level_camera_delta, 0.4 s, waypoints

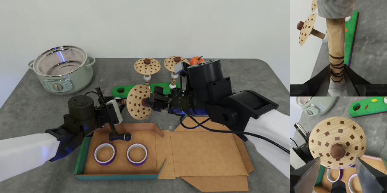R 26 373 294, -65 60 47, 75 61 25, 50. L -84 467 371, 53 35 77, 28 78 -55, 18. Camera 605, 0 76 65, 100 0 0

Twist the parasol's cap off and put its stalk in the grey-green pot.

R483513516501502501487 L500501500500500500482
